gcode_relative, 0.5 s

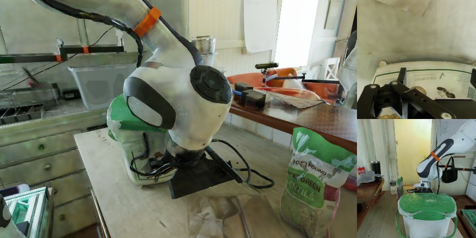R 443 -49 47, 2 57 -82, -100 3 0, 88. Camera 271 -499 386, 38 86 -35, 91 -42 -3

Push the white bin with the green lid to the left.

G91 G1 X0.8 Y16.5 Z-0.6
